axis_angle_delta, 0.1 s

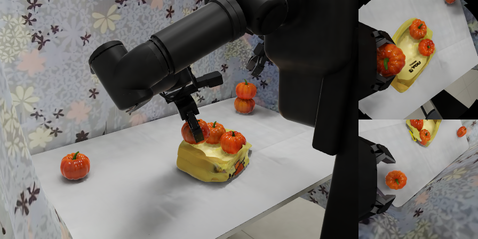R 458 -317 170, 27 39 -88, 82 -57 0, 89. L 248 151 107, -15 -30 -94, -90 44 0, 81. Camera -529 821 592, 73 -57 -39, -61 -79 0

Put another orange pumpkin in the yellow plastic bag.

right position: 0.5 0.3 -0.6; rotation: -0.34 -0.93 0.17 0.1; gripper: 9.1
left position: 0.0 0.1 -0.6; rotation: -0.42 0.79 -0.44 0.1; gripper: 7.5
